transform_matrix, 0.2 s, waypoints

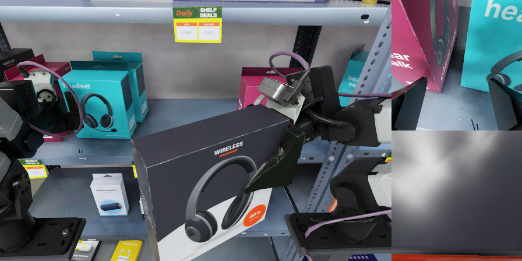R 26 -89 155, -46 89 -8, 89 46 -2, 62. L 322 354 93, 97 15 -17, 15 -99 2, 87. Camera -256 -4 424, 84 -3 -55, -3 -100 1
right matrix: -0.018 0.890 -0.456 0.026 0.079 0.455 0.887 -0.089 0.997 -0.020 -0.079 0.155; gripper: 0.062
left matrix: 0.169 0.151 0.974 0.322 0.043 -0.988 0.146 0.354 0.985 0.018 -0.174 0.093; gripper: 0.087

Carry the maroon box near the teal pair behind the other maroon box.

right matrix: -0.019 0.890 -0.456 0.025 0.079 0.456 0.887 -0.089 0.997 -0.019 -0.079 0.155; gripper: 0.020
left matrix: 0.122 0.266 0.956 0.316 0.036 -0.964 0.263 0.397 0.992 0.002 -0.127 0.088
